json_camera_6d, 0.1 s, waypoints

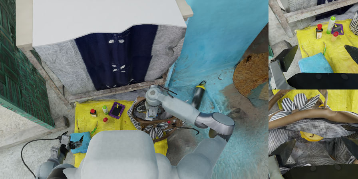R 88 160 1357, -7 41 91, -100 -9 -4, 101. L -359 269 1255, 21 -45 87, 97 22 -12, 101. Camera 1483, 1 -42 -91
{"right": {"position": [0.088, 0.160, 1.357], "rotation": [-0.064, 0.907, -0.415, -0.995, -0.089, -0.041], "gripper": 0.101}, "left": {"position": [-0.359, 0.269, 1.255], "rotation": [0.139, -0.863, -0.486, 0.967, 0.223, -0.120], "gripper": 0.101}}

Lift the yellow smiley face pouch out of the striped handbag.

{"right": {"position": [0.090, 0.194, 1.426], "rotation": [-0.071, 0.904, -0.422, -0.995, -0.091, -0.028], "gripper": 0.099}, "left": {"position": [-0.359, 0.269, 1.255], "rotation": [0.139, -0.863, -0.486, 0.967, 0.223, -0.120], "gripper": 0.101}}
